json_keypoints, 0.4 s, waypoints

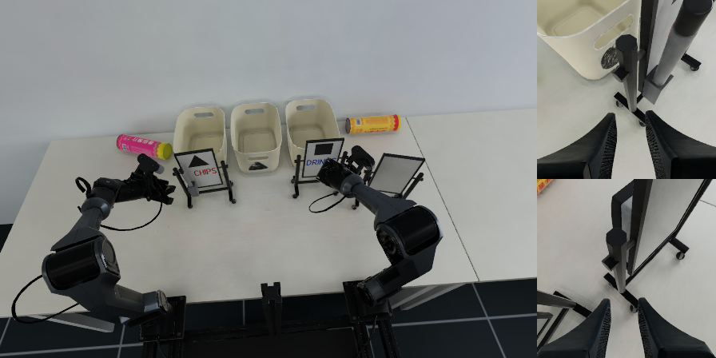R 315 -320 157, 30 -56 -77, -88 -48 1, 25. L 361 280 162, 49 -41 -77, -65 -76 -1, 25. Camera -152 -21 941, 55 -2 -84, -8 -100 -3
{"right": {"points": [278.9, -253.2, 250.2, 334.3, -309.3, 157.1, 295.1, -330.9, 157.4]}, "left": {"points": [301.5, 329.1, 253.9, 346.1, 262.7, 161.7, 375.1, 296.6, 162.2]}}

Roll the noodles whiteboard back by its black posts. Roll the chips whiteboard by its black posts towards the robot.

{"right": {"points": [279.2, -253.2, 250.0, 335.2, -309.7, 157.2, 295.0, -331.7, 157.7]}, "left": {"points": [300.5, 329.3, 251.9, 344.0, 262.0, 159.7, 373.7, 296.6, 159.7]}}
